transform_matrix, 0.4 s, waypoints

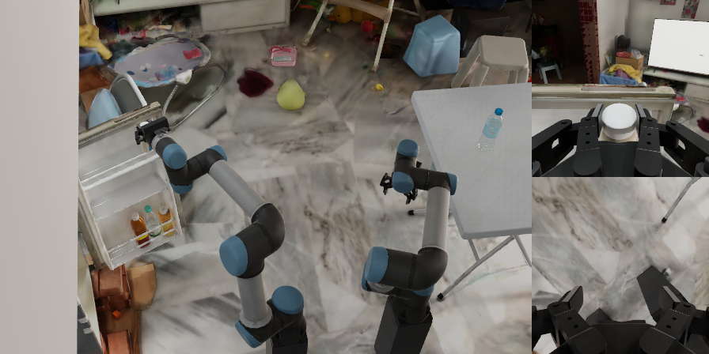R 325 -247 762, 0 -1 -100, -66 -75 0, 85. L 588 680 1059, 89 35 -30, 37 -93 2, 35. Camera -1178 539 2800, 64 -11 -76, -17 -98 0
right matrix: 0.751 -0.660 0.003 0.325 -0.660 -0.751 -0.005 -0.247 0.005 0.002 -1.000 0.762; gripper: 0.085
left matrix: 0.273 0.375 0.886 0.588 0.135 -0.927 0.350 0.680 0.953 0.024 -0.303 1.059; gripper: 0.035

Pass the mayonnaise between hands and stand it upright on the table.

left matrix: 0.347 0.371 0.861 0.554 0.163 -0.928 0.334 0.670 0.923 0.025 -0.383 1.085; gripper: 0.000
